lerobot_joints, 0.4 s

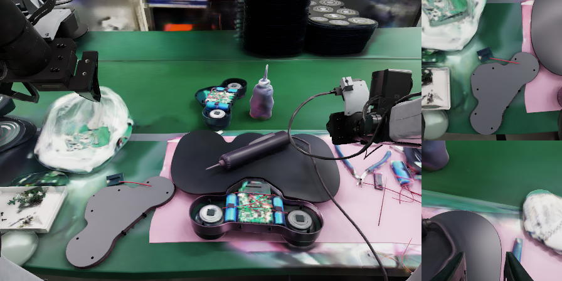R joints -10 97 52 8 -15 -14, 457 -253 105, 80 12 -58, 18 -98 4, 29. L joints 12 78 98 -84 6 11, 280 263 301, 46 0 -89, 0 -100 0, 98. Camera -116 13 541, 76 4 -64, 3 -100 -3
{"right_j1.pos": -9.8, "right_j2.pos": 97.3, "right_j3.pos": 51.7, "right_j4.pos": 8.4, "right_j5.pos": -14.8, "right_j6.pos": -13.9, "right_grip.pos": 30, "left_j1.pos": 12.3, "left_j2.pos": 78.0, "left_j3.pos": 98.5, "left_j4.pos": -83.8, "left_j5.pos": 5.9, "left_j6.pos": 11.0, "left_grip.pos": 100}

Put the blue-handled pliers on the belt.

{"right_j1.pos": -17.7, "right_j2.pos": 96.8, "right_j3.pos": 43.3, "right_j4.pos": 10.2, "right_j5.pos": -23.5, "right_j6.pos": -21.1, "right_grip.pos": 29, "left_j1.pos": 12.3, "left_j2.pos": 78.0, "left_j3.pos": 98.5, "left_j4.pos": -83.8, "left_j5.pos": 5.9, "left_j6.pos": 11.0, "left_grip.pos": 100}
